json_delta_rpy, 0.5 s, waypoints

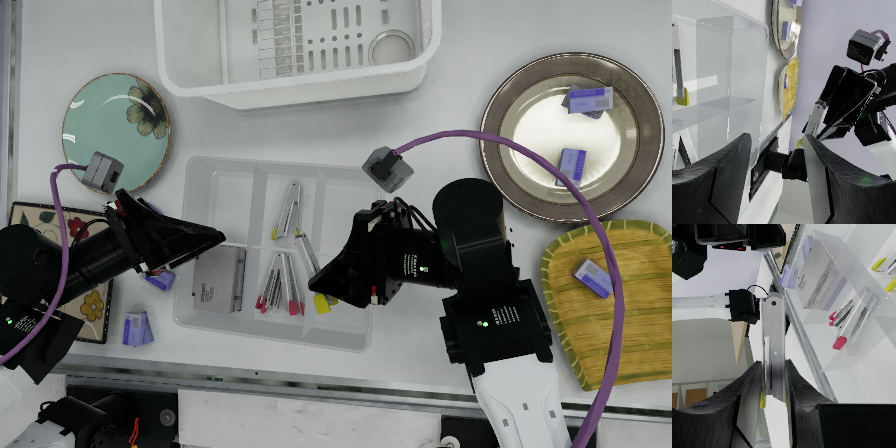R 250 -72 171, 10 97 -24, 28 -26 -92, 17. L 295 77 157, 49 -81 -31, 7 -32 94, 41. Camera 298 -197 707, 2 20 -98, 1 -98 -20

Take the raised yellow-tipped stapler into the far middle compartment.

{"right": {"position": {"x": 17.6, "y": 58.3, "z": 16.4}, "rotation": {"roll": 15.4, "pitch": 17.2, "yaw": -16.4}, "grip": 0.03}, "left": {"position": {"x": 3.2, "y": -18.3, "z": 31.6}, "rotation": {"roll": -19.1, "pitch": -3.2, "yaw": -1.1}}}
